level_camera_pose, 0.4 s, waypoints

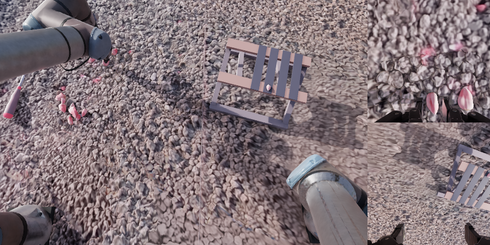R 523 346 332, -4 88 47, -100 -1 -5, 88. L -317 726 541, 0 100 0, -89 0 45, 31. Camera 764, 1 94 34, 100 -1 0
R631586333496588547400499495088 L421682385500600500411500545031

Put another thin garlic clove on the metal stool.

L416674350500600500419500559031
